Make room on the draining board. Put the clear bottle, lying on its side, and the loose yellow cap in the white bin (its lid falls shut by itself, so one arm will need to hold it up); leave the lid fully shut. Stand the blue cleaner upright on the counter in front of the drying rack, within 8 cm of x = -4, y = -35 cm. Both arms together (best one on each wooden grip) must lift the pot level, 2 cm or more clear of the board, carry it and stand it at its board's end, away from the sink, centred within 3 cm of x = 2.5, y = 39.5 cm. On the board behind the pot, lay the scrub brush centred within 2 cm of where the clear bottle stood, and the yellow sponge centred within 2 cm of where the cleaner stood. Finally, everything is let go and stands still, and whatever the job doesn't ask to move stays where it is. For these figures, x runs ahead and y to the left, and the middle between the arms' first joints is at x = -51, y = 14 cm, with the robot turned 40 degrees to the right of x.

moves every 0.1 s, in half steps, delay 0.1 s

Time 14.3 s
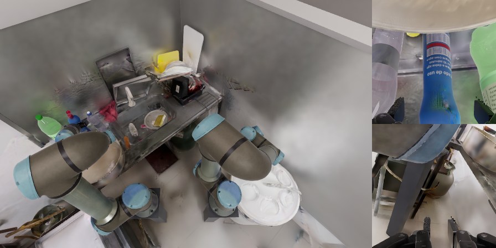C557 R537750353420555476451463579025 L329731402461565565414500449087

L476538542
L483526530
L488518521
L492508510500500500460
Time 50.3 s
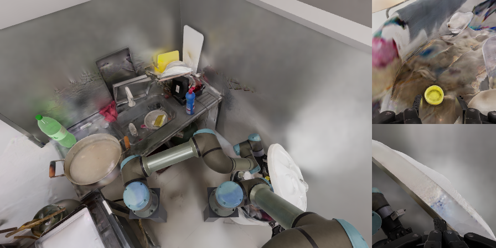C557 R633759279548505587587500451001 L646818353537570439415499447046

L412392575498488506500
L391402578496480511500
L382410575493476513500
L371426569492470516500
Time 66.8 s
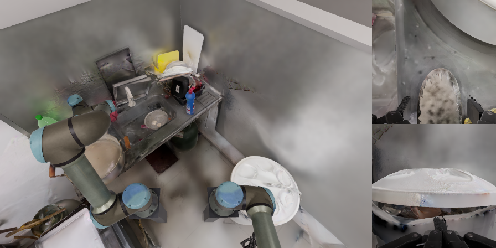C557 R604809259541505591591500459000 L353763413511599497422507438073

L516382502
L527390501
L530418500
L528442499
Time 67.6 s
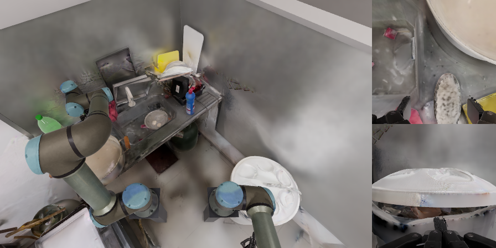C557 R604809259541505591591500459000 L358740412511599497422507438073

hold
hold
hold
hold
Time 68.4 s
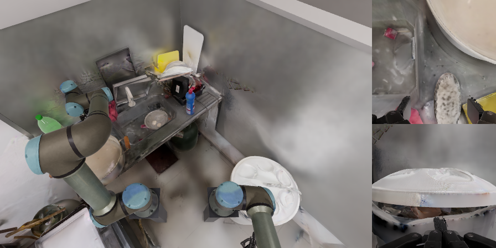C557 R604809259541505591591500459000 L358740413511599497422507438073

hold
hold
hold
hold
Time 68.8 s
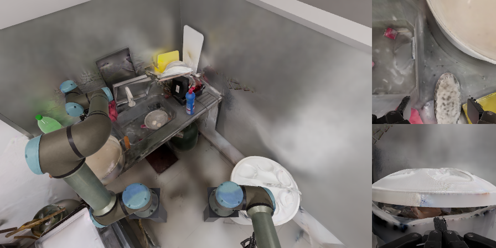C557 R604809259541505591591500459000 L358740413511599497422507438073

done
